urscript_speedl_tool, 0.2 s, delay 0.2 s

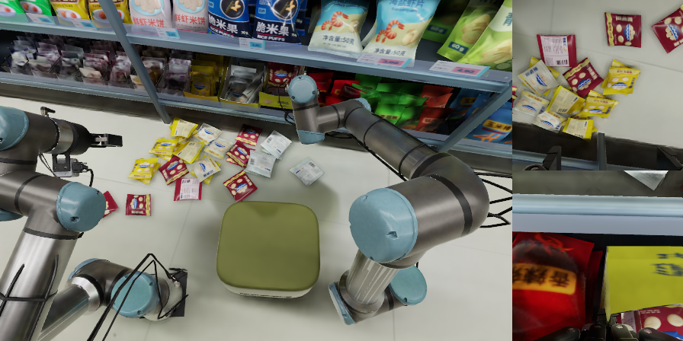R 158 727 725, 15 71 69, -98 0 20, 3. L -441 587 399, -3 87 48, -100 -2 -3, 88. Camera 1003, -2 89 46, 100 2 0

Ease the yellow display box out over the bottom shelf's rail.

speedl(in_tool([0.040, -0.001, -0.040, 0.00, 0.00, 0.00]), a=5) # right
rq_move(247) # right
speedl(in_tool([0.000, 0.000, 0.000, 0.00, 0.00, 0.00]), a=5) # left
rq_move(0) # left
